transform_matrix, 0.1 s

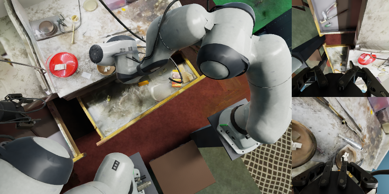R 533 10 27, 22 -43 -87, 40 -78 48, 31. L 419 491 168, 1 -41 -91, 100 3 0, 88. Camera 68 143 1021, 23 -11 -97, -44 -90 0
right matrix: 0.890 0.400 0.219 0.533 0.456 -0.778 -0.432 0.010 -0.003 0.484 -0.875 0.027; gripper: 0.031
left matrix: -0.031 0.999 0.015 0.419 0.913 0.034 -0.406 0.491 -0.406 0.001 -0.914 0.168; gripper: 0.088

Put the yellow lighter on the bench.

right matrix: 0.890 0.401 0.216 0.532 0.455 -0.777 -0.434 0.010 -0.006 0.485 -0.874 0.031; gripper: 0.030
left gripper: 0.087
